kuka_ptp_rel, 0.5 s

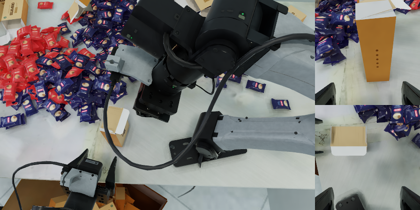R joints 57 45 57 -76 -3 -8, 83 -257 208, 19 39 -90, 91 -42 1, 69. L joints -106 141 99 -24 -72 -60, 17 -124 64, 88 -38 -28, -42 -90 -8, 70. Camera -127 -236 610, 42 -9 -90, -20 -98 0

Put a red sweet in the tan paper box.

R: PTP_REL {A1 -0.13, A2 -0.06, A3 -0.01, A4 -0.01, A5 0.08, A6 0.07}
R: GRIP(70.3)
L: PTP_REL {A1 -0.19, A2 -0.60, A3 0.91, A4 -2.31, A5 0.68, A6 -0.94}
L: GRIP(70.1)
